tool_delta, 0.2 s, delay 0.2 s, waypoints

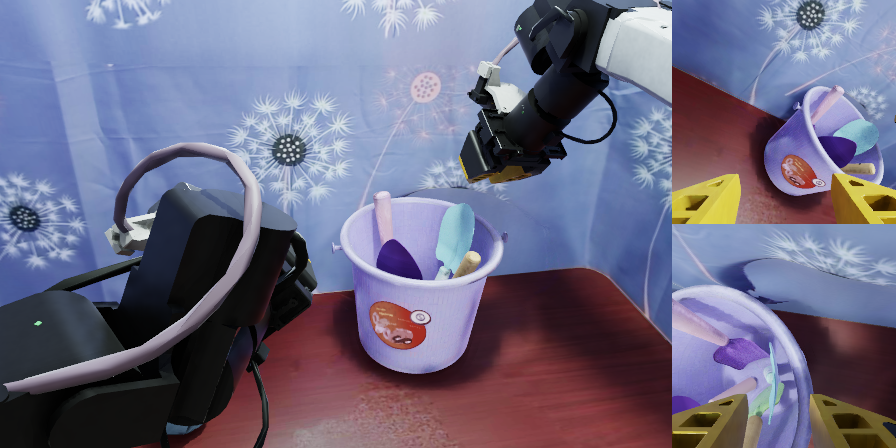R 194 315 633, -33 84 42, 92 20 34, 31. L -70 292 384, 7 34 94, 77 -62 16, 45. Camera 563, 0 53 85, 100 0 0

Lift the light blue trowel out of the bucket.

R485497531502500499501 L502499500500500500499
